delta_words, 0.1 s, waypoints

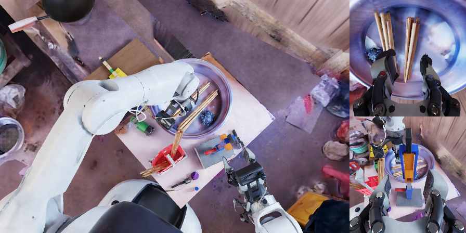R 179 851 81, -39 26 88, 91 0 40, 62. L 20 1065 287, 0 100 -9, -77 6 64, 42. Camera 1176, 0 97 23, 100 0 0

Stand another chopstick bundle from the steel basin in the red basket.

R right 0 tipaway 0 close 1 L down 10 away 1 tipaway 2 cw 2 open 1
